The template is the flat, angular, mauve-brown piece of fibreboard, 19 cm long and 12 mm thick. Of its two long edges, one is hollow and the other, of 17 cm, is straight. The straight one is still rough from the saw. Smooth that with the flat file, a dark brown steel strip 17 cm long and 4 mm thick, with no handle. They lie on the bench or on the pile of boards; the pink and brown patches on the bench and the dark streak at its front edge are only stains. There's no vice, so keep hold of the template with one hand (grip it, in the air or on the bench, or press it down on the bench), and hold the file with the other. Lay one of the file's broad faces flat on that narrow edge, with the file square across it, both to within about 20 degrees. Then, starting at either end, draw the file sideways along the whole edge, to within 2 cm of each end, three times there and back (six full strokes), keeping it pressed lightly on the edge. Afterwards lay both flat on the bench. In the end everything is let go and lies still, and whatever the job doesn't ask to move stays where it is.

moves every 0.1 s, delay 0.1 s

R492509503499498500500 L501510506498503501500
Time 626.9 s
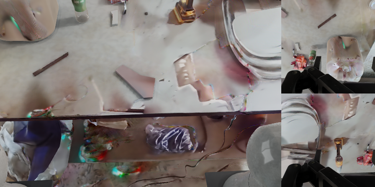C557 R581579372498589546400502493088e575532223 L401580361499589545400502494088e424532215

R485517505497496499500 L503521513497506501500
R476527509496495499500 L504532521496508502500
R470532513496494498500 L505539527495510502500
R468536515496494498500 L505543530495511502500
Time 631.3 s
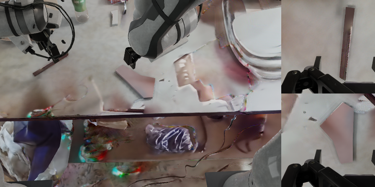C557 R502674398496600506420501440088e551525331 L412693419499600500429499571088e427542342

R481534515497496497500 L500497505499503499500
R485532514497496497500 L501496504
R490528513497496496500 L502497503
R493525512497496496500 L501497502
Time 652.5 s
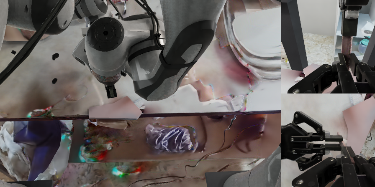C557 R476665368492594532521533408005e541518312 L475675372521534408403500478016e442571352

R501499501501500500495
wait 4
L500500499500500500524
L500500499500500500524
L500500499500500500524
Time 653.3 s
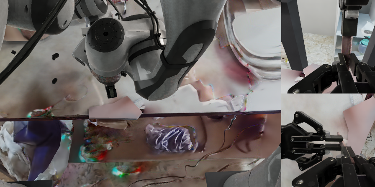C557 R477665369492594533522534408005e541518312 L475675372521534408403500478025e442571351

L500500499500500500515
R498499498 L501500500500500500505
R498499498
R498499498
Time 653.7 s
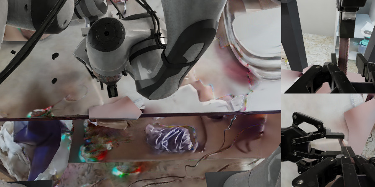C557 R477665369493594533521534408005e541518312 L475675372521534408403500478040e442571351

R498499498
hold
hold
hold
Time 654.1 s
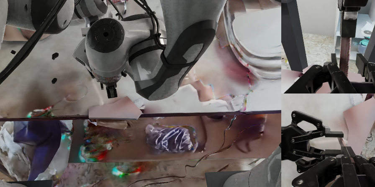C557 R477665368492594533521534408005e541518311 L475675372521534408403500478040e442571351

hold
R500499494498501501495 L500500502501500500540
R500499487496502501495 L500499504501500500540
R499498478494503502495 L500499504500500500540
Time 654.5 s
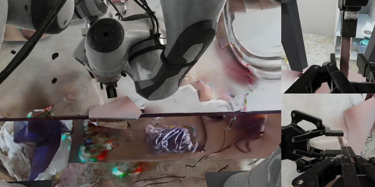C557 R476665368492594533520534408005e541518311 L475674372521534408403500478053e442571351

R498498470492503502495 L500500504500500500535
R498498465491503502495 L500500503500500500525
R499498463491504502495 L500500503500500500516
R495500464491504502495 L500504507501499500506
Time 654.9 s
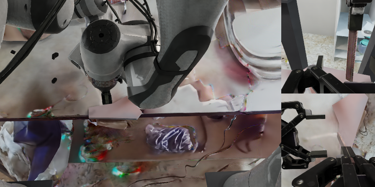C557 R473665359491596526515527405005e542517310 L475674372521534408403500478088e442571351

R492502466490504502495 L500508510503498500500
R487507473490504502495 L502522504504496501500
R484512479490504501495 L505535497506495501500
R489512488493502501495 L505533493504495501500
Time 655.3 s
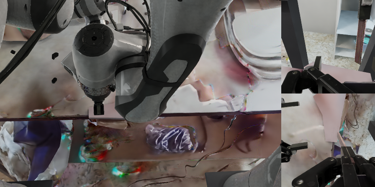C557 R469665350489598519509520402005e541517309 L475677373522537410403500476088e442571351

R485520494492502501495 L508538486504495501500
R479526499491503501495 L511542484504494500500
R480525501492502501495 L511535487504495500500
R481533507492502502495 L509535488504495499500
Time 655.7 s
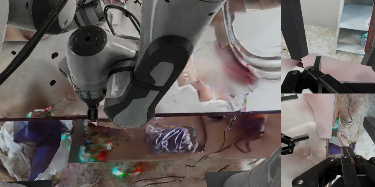C557 R465668347489598514505514401005e539519312 L476687369524541412404498473088e443571351

R483541512491503502495 L508534490505494499500
R484544516490503503495 L507532494506494499500
R484546517489503504495 L506529495505494499500
R486542515490503504495 L505523498504495499500
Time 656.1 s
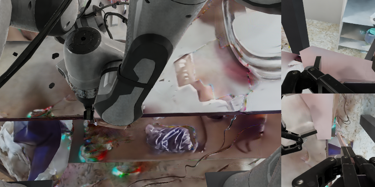C557 R463676350490599509502509400005e535524318 L477694367526545414404498470088e444571351

R488538513491503505495 L505519499502496499500
R489527510493502504495 L505517500502497499500
R490518508495501504495 L505517501501497498500
R491510506496500504495 L506517501501497498500
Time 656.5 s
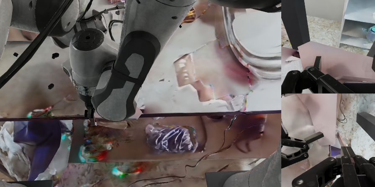C557 R462685354489599503498502400005e532531327 L477697366527547416405498469088e444572351

R492506504497499503495 L506518501501497498500
R493505502497499503495 L506519502501497498500
R494505501497499503495 L506519503501498498500
R495506500497500502495 L506525504501498498500
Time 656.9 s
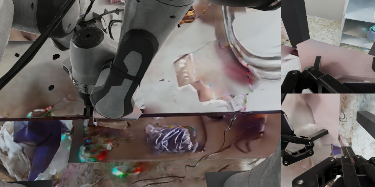C557 R460685356488599502498502400005e532533329 L477700365527547416405498469088e444573351

R496507500497500502495 L506528505501498498500
R496507500497500502495 L506529505501498498500
R497506500498499502495 L504532505501497500500
R498505500 L504535504501497501500
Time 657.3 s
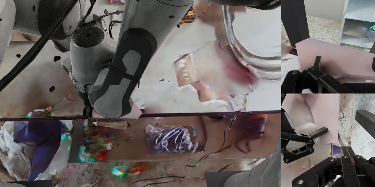C557 R460686355487599500498500400005e533533330 L477701365527546415405500469088e444574351

R498502500 L503538503501497501500
L502541503502497502500
L502544502502497503500
L501547502502497503500
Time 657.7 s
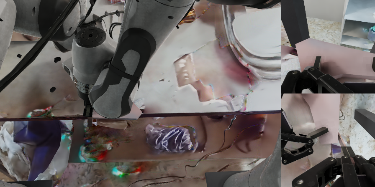C557 R459687356486599500499499400005e532535331 L477701365527545415405500469088e444575352

L500549501502497504500
L500549501503497504500
L500549501503497504500
L500549501503496504500
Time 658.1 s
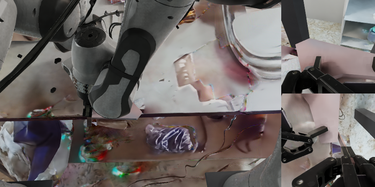C557 R459687355485599500499500400005e533535331 L477701365527544415405500470088e444576352

L500549501503496504500
L500549501504496504500
L500549501504497504500
L500549501504497504500
L500549501504497504500
L500549501504497504500
L500549501504497504500
L500549501504497504500
L500549501504497504500
L500549501504497504500
L500549501504497504500
L500549501504497504500
L500549501504497504500
L500549501504497504500
L500549501504497504500
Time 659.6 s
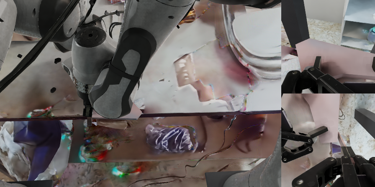C557 R460687355486599500499500400005e533534331 L477701365528544414405500469088e444576352

L500549501504497504500
L500549501504497504500
L500549501504497504500
L500551501504497503500
L500554502504497502500
L500554502504497502500
L500554502504497503500
L500554502504497503500
L500554502504497503500
L500554502504497503500
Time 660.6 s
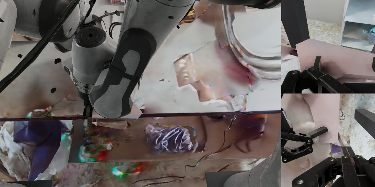C557 R460687355486599500499500400005e533534330 L477701365528543414405500469088e444577352

L500554502505497503500
L500554502505497503500
L500554502505497503500
R500500502 L500554502505497503500
R500500503 L500554502505497503500
R500500505501501500495 L500554502505497503500
R500500506 L500554502505497503500
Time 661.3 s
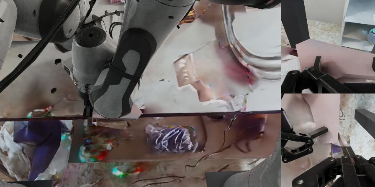C557 R460687356486599500499500400005e533534330 L477701365528543414405500469088e444577352

R499500506 L500554502505497503500
R498500506502500500495 L500554502505497503500
R497501507 L500554502505497503500
R500500500500500500495 L500554502505497503500
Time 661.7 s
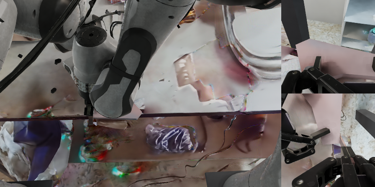C557 R460687356486599501499501400005e532534330 L477701365528543414405500469088e444577352

L500554502505497503500
L500554502505497503500
L500554502505497503500
R500500503 L500554502505497503500
R500500507498500500495 L500554502505497503500
R505500507 L500554502505497503500
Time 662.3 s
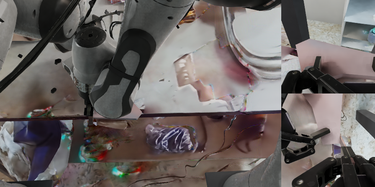C557 R460687356486599501499501400005e532534330 L477701365528543414405500469088e444577352

R511500506 L500554502505497503500
R518501505 L500554502505497503500
R524501505 L500554502505497503500
R529500504 L500554502505497503500
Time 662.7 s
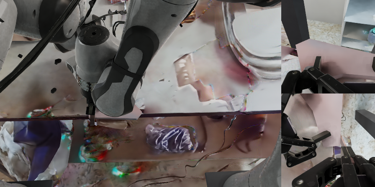C557 R463687357487599500497499400005e534533331 L477701365528543414405500469088e444577352

R533498503 L500554502505497503500
R536497503 L500554502505497503500
R539497502 L500554502505497503500
R541497502 L500554502505497503500
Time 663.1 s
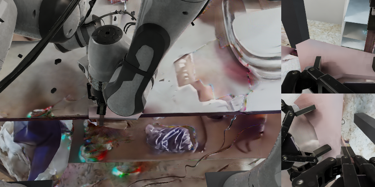C557 R473688357487599499497498400005e538532332 L477701365528543414405500469088e444577352

R542497502 L500554502505497503500
R542496502501498501495 L500554501505497503500
R542496502502498501495 L500554501505497503500
R540496502502497501495 L500554501505497503500
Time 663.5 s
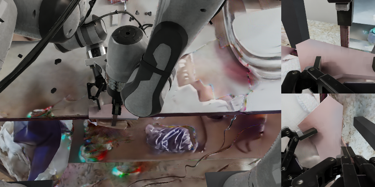C557 R483688357487599499496498400005e542530332 L477701365528543414405500469088e443577352

R537496502502497501495 L500554501505497503500
R526496503501497501495 L500554501505497503500
R523496503501497501495 L500554501505497503500
R519496503501497501495 L500554501505497503500
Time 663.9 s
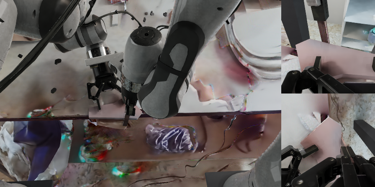C557 R493688357487599499496498400005e546527332 L477701365528543414405501469088e443577352

R517496503501497502495 L500554501505497503500
R516496503501497502495 L500554501505497503500
R514497503501497501495 L500554501505497503500
R513497503501497501495 L500554501505497503500
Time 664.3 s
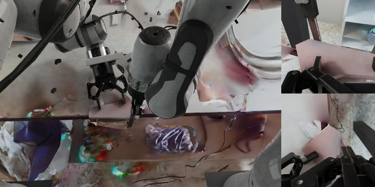C557 R498688357487599499496498400005e548527332 L477701365528543414405501469088e443577352

R509497504501497501495 L500554501505497503500
R506497505502497501495 L500554501505497503500
R504497506502497501495 L500554501505497503500
R500500500500500500495 L500554501505497503500
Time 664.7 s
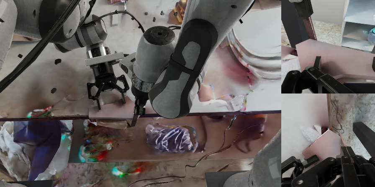C557 R500687357487599499496498400005e549526332 L477701365528543414405501469088e443577352

L500554501505497503500
L500554501505497503500
L500554501505497503500
R500499503501498501495 L500554501505497503500
R501498505502496501495 L500554501505497503500
R496498505502496501495 L500554501505497503500
R490498505502497501495 L500554501505497503500
R482498505501497501495 L500554501505497503500
R475498506501497501495 L500554501505497503500
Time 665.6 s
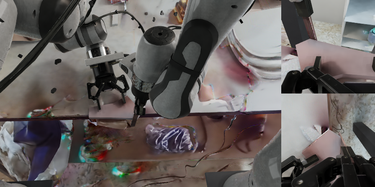C557 R499687357487599499498499400005e549526332 L477701365528543414405500469088e443577352

R468499506 L500554501505497503500
R464501506 L500554501505497503500
R460503506 L500554501505497503500
R456504506 L500554501505497503500
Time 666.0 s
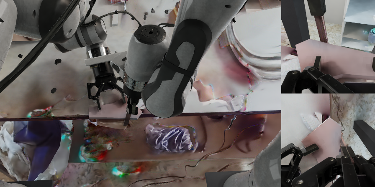C557 R492686357486599500500500400005e547526331 L477701365528543414405501469088e443577352

R454506506 L500554501505497503500
R452507506 L500554501505497503500
R453508505 L500554501505497503500
R453509505 L500554501505497503500
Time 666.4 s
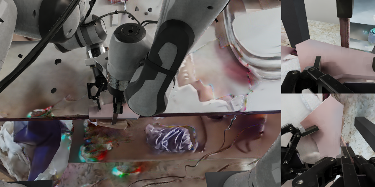C557 R479685358486599501500501400005e542528330 L477701365528543414405501469088e443577352

R455509505 L500554501505497503500
R458509505 L500554501505497503500
R468509506 L500554501505497503500
R472509506 L500554501505497503500
